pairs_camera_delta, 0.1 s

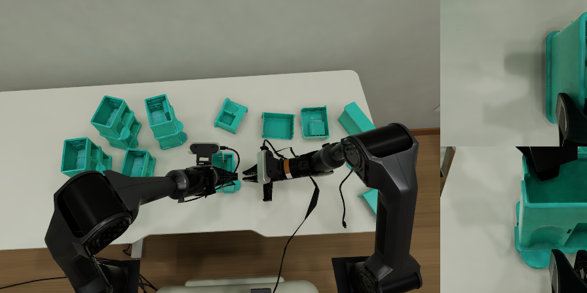R 81 90 826, -84 21 51, 1 -91 41, 13. L -30 85 817, 5 5 100, 100 0 -5, 2. Camera 852, -4 -40 -91

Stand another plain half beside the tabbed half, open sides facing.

R: position x=+1 y=+0 z=-2 rotation rx=+0.2 ry=+0.2 rz=-0.1 grip=-1 | L: position x=-1 y=+2 z=+2 rotation rx=-0.3 ry=-0.6 rz=+0.3 grip=-2
